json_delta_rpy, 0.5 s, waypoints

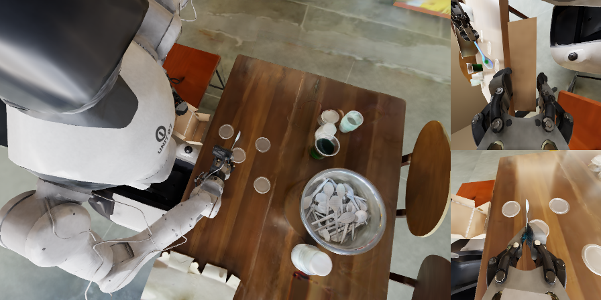R 245 143 68, 6 92 -40, 100 -8 -3, 1. L -28 262 27, 64 -49 -59, -68 -1 -73, 46. Camera 325 -135 999, -10 29 -95, 94 33 0

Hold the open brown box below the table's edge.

{"right": {"position": {"x": -3.9, "y": 2.1, "z": -2.9}, "rotation": {"roll": -0.2, "pitch": -0.6, "yaw": 1.1}}, "left": {"position": {"x": 6.0, "y": -3.0, "z": -3.6}, "rotation": {"roll": 0.0, "pitch": -2.0, "yaw": 0.5}, "grip": 0.29}}
